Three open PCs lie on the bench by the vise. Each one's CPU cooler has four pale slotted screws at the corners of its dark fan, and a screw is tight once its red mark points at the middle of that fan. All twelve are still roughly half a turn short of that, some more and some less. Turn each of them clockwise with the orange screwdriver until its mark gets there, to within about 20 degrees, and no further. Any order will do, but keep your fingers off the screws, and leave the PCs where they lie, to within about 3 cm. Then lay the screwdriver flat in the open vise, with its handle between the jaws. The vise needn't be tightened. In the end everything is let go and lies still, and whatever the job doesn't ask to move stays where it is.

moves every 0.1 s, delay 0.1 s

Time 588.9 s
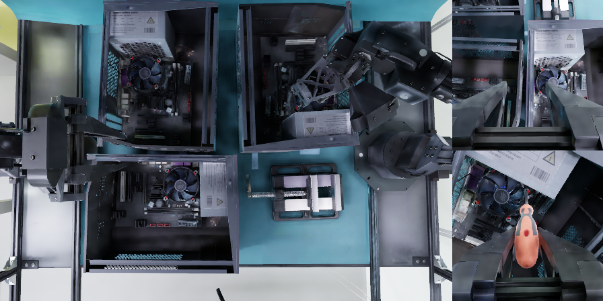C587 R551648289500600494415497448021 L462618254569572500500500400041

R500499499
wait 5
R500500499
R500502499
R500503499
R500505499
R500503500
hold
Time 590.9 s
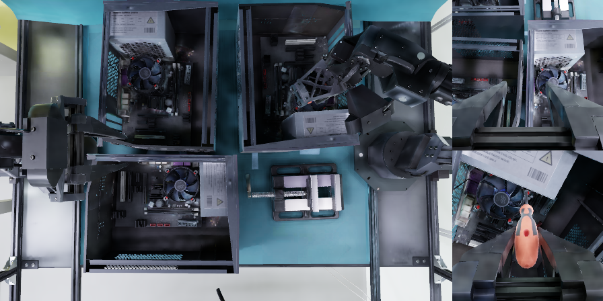C587 R551649289500600495405498470021 L462618254569572500500500400041

R500501499499556497490
R500501499499556497490
R500501499499556497490
R500501499499557497490
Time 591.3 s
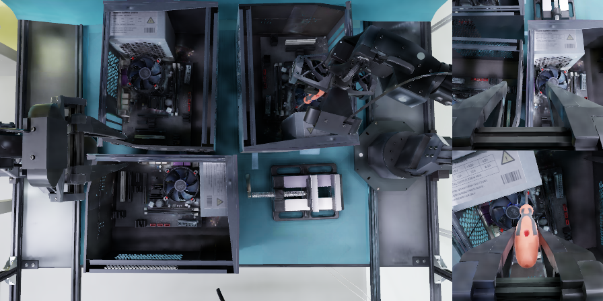C587 R552649290499600495405501532021 L462618254569572500500500400041

R500501499500557497490
R500501499500556497490
R499500499500556498490
R500500499500556498490
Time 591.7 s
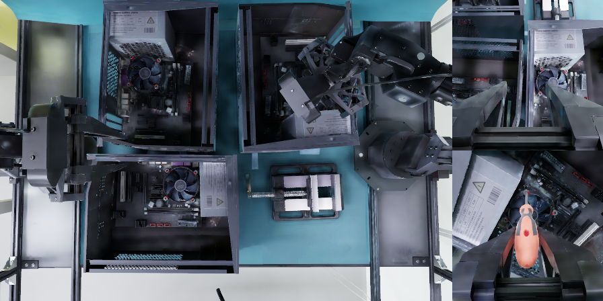C587 R553649290499600495452504588021 L462618254569572500500500400041

R500501500500556497490
R500501499500556497490
R500501500500556497490
R500500500500556497490
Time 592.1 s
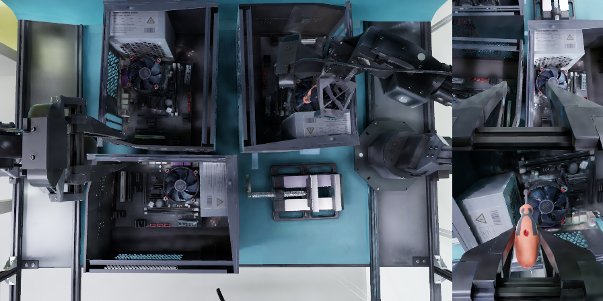C587 R554649290498600496532505595021 L462618254569572500500500400041

R500501500500556497490
R500497500500535498490
R500493500500514499490
R500488500500503500490
